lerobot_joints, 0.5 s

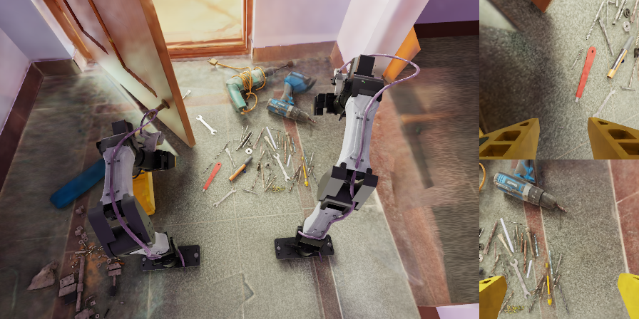R joints -20 99 111 -75 -6 -12, 381 -348 281, 46 -5 -89, -12 -99 0, 94. L joints 14 84 68 -65 29 17, 289 221 160, 25 -44 -87, -14 -90 41, 39. Camera -142 -7 964, 47 -3 -88, -8 -100 -1
{"right_j1.pos": -19.6, "right_j2.pos": 99.1, "right_j3.pos": 110.7, "right_j4.pos": -74.6, "right_j5.pos": -6.2, "right_j6.pos": -11.6, "right_grip.pos": 100, "left_j1.pos": 14.4, "left_j2.pos": 84.0, "left_j3.pos": 67.7, "left_j4.pos": -64.9, "left_j5.pos": 29.1, "left_j6.pos": 17.3, "left_grip.pos": 42}

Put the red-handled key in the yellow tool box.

{"right_j1.pos": -22.8, "right_j2.pos": 107.9, "right_j3.pos": 116.5, "right_j4.pos": -70.3, "right_j5.pos": -7.3, "right_j6.pos": -12.8, "right_grip.pos": 100, "left_j1.pos": -8.2, "left_j2.pos": 94.6, "left_j3.pos": 68.5, "left_j4.pos": -61.2, "left_j5.pos": 10.3, "left_j6.pos": 8.7, "left_grip.pos": 41}
